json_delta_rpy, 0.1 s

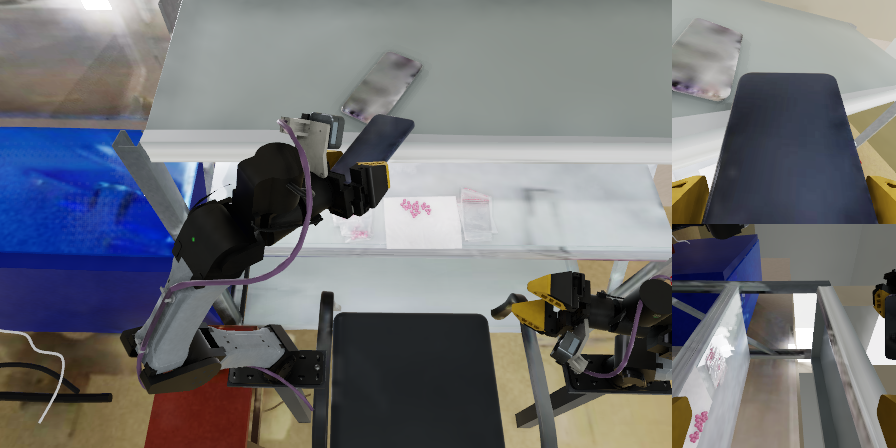R 59 -103 191, 19 98 -1, 0 1 100, 92. L 170 187 432, 72 -64 -27, -53 -75 39, 76. Camera -257 191 993, 50 4 -86, 2 -100 -3

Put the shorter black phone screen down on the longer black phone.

{"right": {"grip": 1.00}, "left": {"position": {"x": 10.3, "y": -5.1, "z": -0.6}, "rotation": {"roll": 1.9, "pitch": -0.8, "yaw": 0.6}, "grip": 0.37}}
